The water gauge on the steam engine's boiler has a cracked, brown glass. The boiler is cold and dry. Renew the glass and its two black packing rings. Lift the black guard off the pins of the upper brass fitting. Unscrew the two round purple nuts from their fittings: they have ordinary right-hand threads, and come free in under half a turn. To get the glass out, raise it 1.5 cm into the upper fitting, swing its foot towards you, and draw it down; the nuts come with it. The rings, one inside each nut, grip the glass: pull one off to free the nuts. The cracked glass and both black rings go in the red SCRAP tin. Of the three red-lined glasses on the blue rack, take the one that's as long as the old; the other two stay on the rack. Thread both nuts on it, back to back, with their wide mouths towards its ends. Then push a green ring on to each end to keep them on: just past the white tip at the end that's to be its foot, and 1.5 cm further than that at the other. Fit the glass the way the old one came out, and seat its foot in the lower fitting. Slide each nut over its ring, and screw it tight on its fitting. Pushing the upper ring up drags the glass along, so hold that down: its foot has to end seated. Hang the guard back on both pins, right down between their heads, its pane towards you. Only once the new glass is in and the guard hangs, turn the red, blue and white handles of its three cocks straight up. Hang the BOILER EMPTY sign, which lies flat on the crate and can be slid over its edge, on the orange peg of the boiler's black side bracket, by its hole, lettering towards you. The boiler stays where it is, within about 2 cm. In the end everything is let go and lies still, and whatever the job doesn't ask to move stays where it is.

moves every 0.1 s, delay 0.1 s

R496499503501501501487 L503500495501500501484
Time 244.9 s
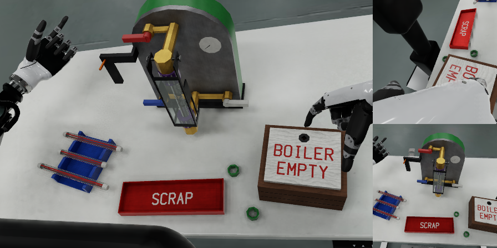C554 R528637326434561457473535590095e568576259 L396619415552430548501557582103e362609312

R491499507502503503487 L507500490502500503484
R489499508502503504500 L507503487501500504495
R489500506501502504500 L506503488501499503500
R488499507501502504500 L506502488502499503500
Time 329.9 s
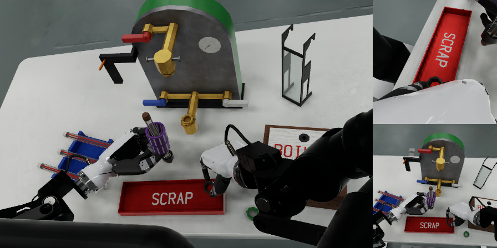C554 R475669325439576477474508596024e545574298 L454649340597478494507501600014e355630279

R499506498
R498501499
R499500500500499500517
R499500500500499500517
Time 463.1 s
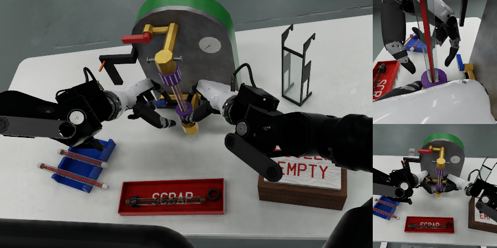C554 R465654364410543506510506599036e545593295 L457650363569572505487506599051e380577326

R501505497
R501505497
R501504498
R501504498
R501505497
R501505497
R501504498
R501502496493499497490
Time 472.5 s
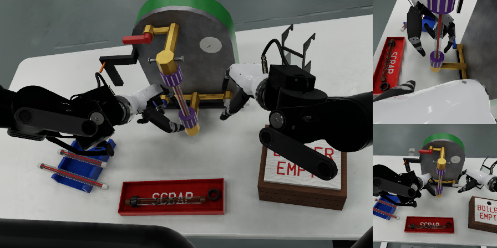C554 R488642360425565509509497600060e556573286 L462654363569572504488506599052e391571326

R513488503503494495500 L503503503
R513488503502494494500 L502504502
R511489503502495495500e501487496 L501503502
R511489504503496495505 L501503502
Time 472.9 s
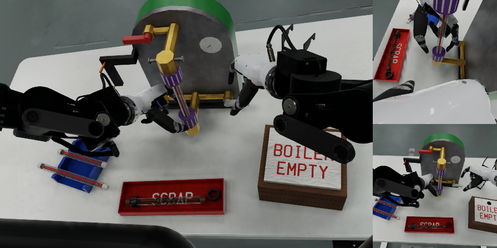C554 R493639360429570504500495600061e557569284 L463655363569572504488506599052e394572326

R511487505503495495505 L502504502
R512488505502494495500 L503504502
R513489504502494494500 L503504502
R511490503502495495500 L502504501
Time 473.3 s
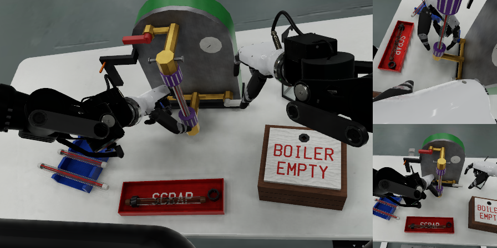C554 R497635361435576500491492599064e558565282 L465657363569572504488506599052e395573326

R511489504502496495505 L500502501
R512490504502495495505 L499500502
R512489505502494495500 L498500503
R513489505502495494500 L498500503
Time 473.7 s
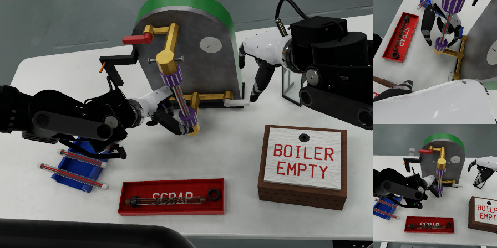C554 R501631362440580496483492598066e558563280 L465657363569572504488506599052e396573326

R511490504502496495500 L498500502
R511490504502495495500 L500498502501500500467
R512491505502494495500 L500499501501500500467
R512490506502495495500 L500500501501500500488
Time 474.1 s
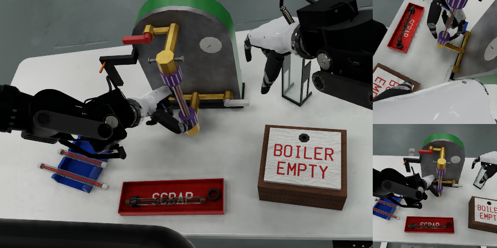C554 R505628363447584494474491596066e558561279 L465657363569572505487505599036e396573325

R513491505502495495500 L500500500500500500491
R511491505502495495500 L500500500500500500491
R511492506502495495500 L499500500500500500491
R511492507502494495500
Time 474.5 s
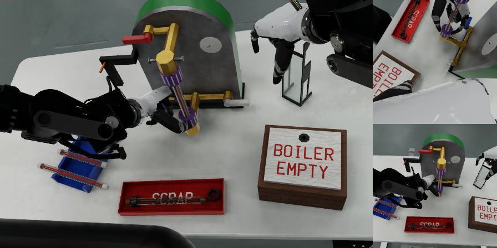C554 R510625365454588492466491594066e557559279 L465657363569572505488505599036e396573325

R511492507501494495500
R510492507501495494500
R508493506502495495500
R508494507502494495500
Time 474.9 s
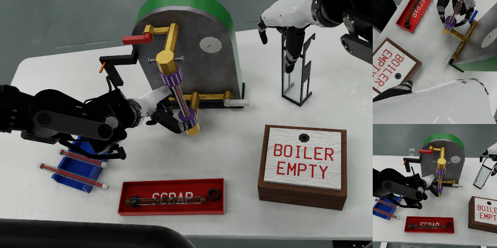C554 R515622367461592490458492591066e556558281 L465657363569572505488505599036e396573325

R510496509502494495500
R509495510502494495500
R509496509501494495500
R508496508501495495500
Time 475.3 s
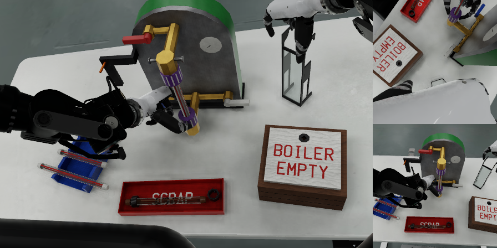C554 R519620371469594489450494587066e554557283 L465657363569572505488505599036e396573325

R507498509502495495500 L500500500500503500490
R505500511502495495500 L500500500500506500490
R505502510501495495500 L500500501500507500490
R504503509501495496500 L500500501500506500490
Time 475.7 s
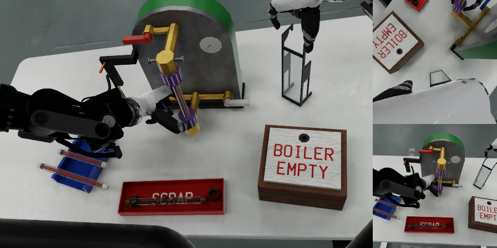C554 R523620375476597489444496583066e552557286 L465657363569572500495505600036e395572326

R504503508501496497500 L500500501500505500490
R504503507500496497500 L500500501500505500490
R502503505500497497500 L500500500500504500490
R501504504501497497500 L500500500500503500490
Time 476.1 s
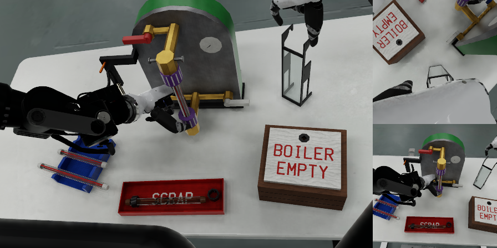C554 R524621378481598489440497580066e550558289 L465657363569572495501505600036e393572326

R501504504501497497500 L500500500500503500490
R501505504500497498500 L500500501500504500490
R500505504500497498500 L500500501500504500490
R501505504500498498500 Le493505501
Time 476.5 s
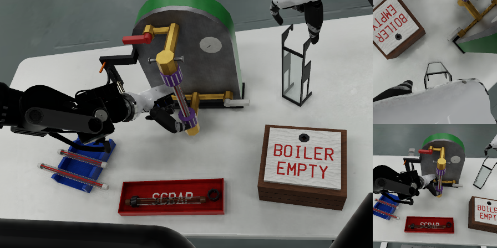C554 R525622379485598490437498577066e548559291 L465657363569572492507505600036e392572326

R500504503500498498500 L500500500500502500490e493506501
R500504503 L500500500500502500490
R500503503500498498500
R500503502 L500500501500502500490
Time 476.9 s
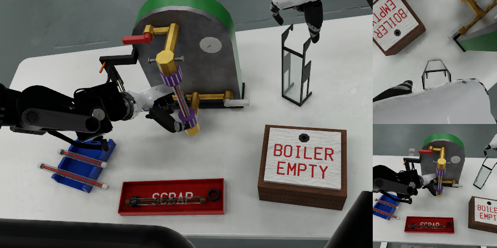C554 R526623381487599490435499576066e547560293 L465657363569572490509505599036e390573326

R500503502500498498500
R500504502 L500500500500503500490
R500504503500498499500 L500500500500503500490
R500504503500498498500 Le494505500
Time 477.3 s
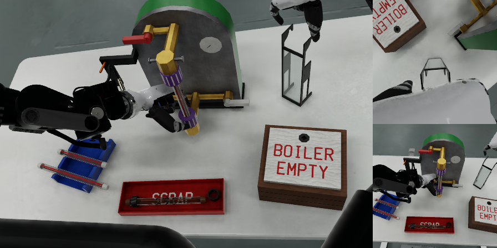C554 R526624382489599490433500575066e546561294 L465657363568572488512505599036e390573326

R501504503 L500500501500503500490e494505500
R500503502500498498500
R500503501
R499502501 L500500500500510500490
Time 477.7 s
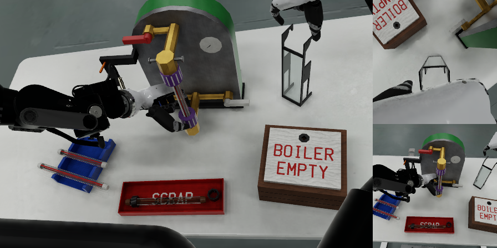C554 R526625383492599490432501574066e544561295 L465657363568572487514505599036e388574326

L500500500500518500490
L499500501500519500490
R498498500 L499501501500519500490
R498498500 L500501501500519500490
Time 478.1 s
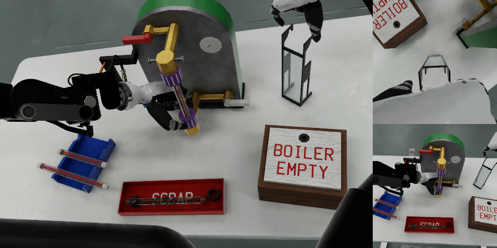C554 R526625383492599490432502573066e544561296 L465657363562572469540505592036e387574326

L500501501500519500490
L500500501500511500490
L499500501
L499500500
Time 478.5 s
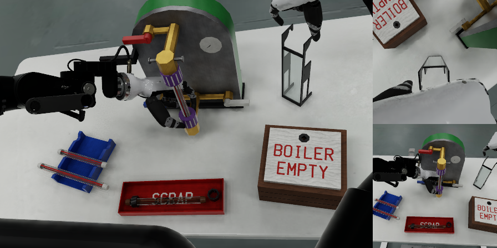C554 R526625383492599490432502573066e544561296 L465658364556572459554505584036e388575326

hold
L499500500500500500527
L499500500500500500527
L500501500500500500514
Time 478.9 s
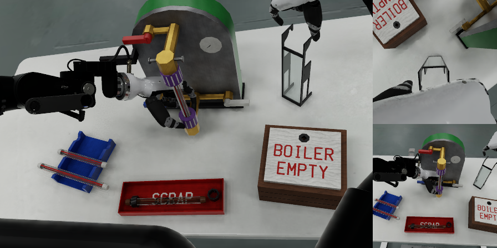C554 R526625383492599490432502573066e544561296 L465657364557572460554505584049e388575326

L500502499500501501505
hold
hold
hold
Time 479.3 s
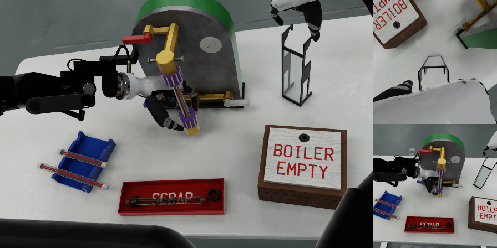C554 R526625383492599490432502573066e544561296 L465658364556572459554505584051e387575326

R500503500 L499499500500492500500
R500505500 L498498500500484500500
R500507499 L499497499500482500500
R500508499 L500498499500482500500
R501508499 L501499498499482499500
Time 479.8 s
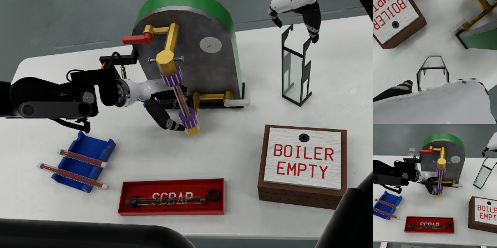C554 R525626383492599490432501573066e544561296 L464657364564573476531505595051e387574326

R501508499 L501500497499482499500
R501508498 L501500496500482500500
R501508498 L502501495500483500500
R502507499 L504501496500483500500
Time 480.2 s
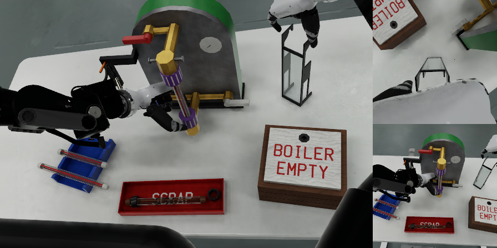C554 R525629383492599490432501573066e544562296 L464657364569572495503504600051e389574326

R503507499 L504502497499483500500
R502505499 L504503496499491500500
R502503499 L503502497
R503501500
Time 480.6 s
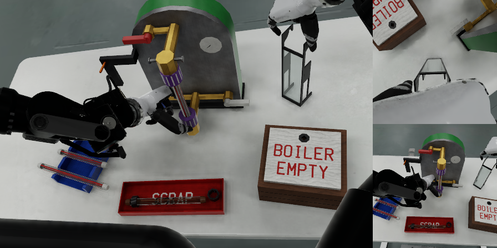C554 R525631382491599490432501573066e544563296 L465657363569572504488505599051e394576326

R503501500
R503501500
R502501500500500500468 L500500500500499500467
R502501500500500500468 L500500500500500500467
R501500500500500500487 L501500500500500500488
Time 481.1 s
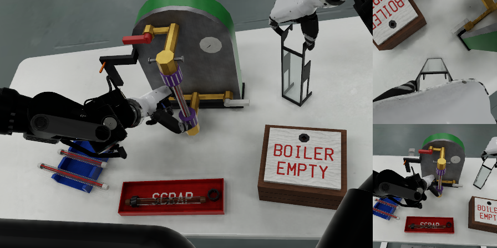C554 R525631382492599490432501573052e544563296 L465657363569572505487505599036e394576326

R501500500500500500489 L500500500500500500491
R501500500500500500489 L500500500500500500491
R501500500500500500489 L500500500500500500491
L500500500500508500490
L500500500500516500490
R500498500 L499500500500516500490
